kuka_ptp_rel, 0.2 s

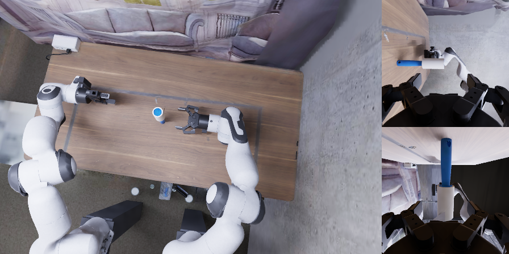R joints -31 53 26 -97 67 99 -8, 622 -92 141, 1 100 -1, -100 1 -1, 85. L joints 12 52 15 -81 -84 67 0, 654 233 220, 0 -100 0, 0 0 100, 85. Camera 348 -203 1426, 18 3 -98, 14 -99 0

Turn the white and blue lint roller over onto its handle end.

R: PTP_REL {A1 0.02, A2 -0.03, A3 -0.02, A4 -0.03, A5 0.00, A6 0.02, A7 -0.05}
R: GRIP(85.0)
L: PTP_REL {A1 0.00, A2 0.00, A3 0.00, A4 0.00, A5 0.00, A6 0.05, A7 0.00}
L: GRIP(84.9)
